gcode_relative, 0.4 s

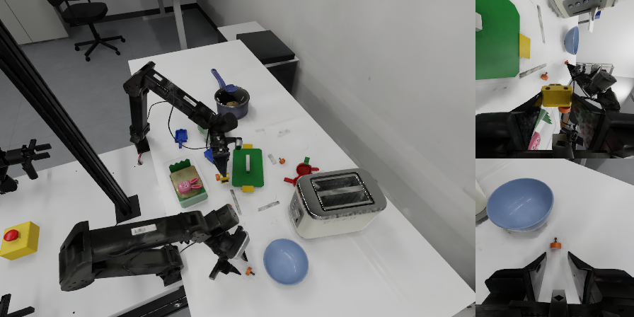R 210 -385 33, 38 -51 -77, -79 -61 1, 37. L 266 -95 101, -16 -87 -47, -10 -46 88, 54. Camera 123 -568 798, 24 58 -78, 92 -39 0

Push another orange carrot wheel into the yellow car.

T1 G91 G1 X5.2 Y-6.9 Z-10.5 A0.0 B0.0 C0.0 S39.1
T2 G91 G1 X0.0 Y0.0 Z0.0 A0.0 B0.0 C0.0 S13.6
